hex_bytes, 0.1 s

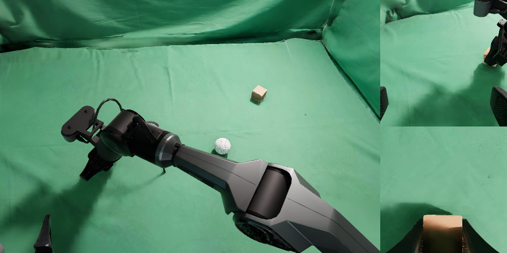R -207 568 317, -43 86 26, 51 0 86, 30. L -297 463 126, -14 28 95, 98 20 9, 100. Camera 594, 0 82 58, 100 0 0

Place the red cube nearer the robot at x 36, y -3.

800800800800800800C32800800800800800800000
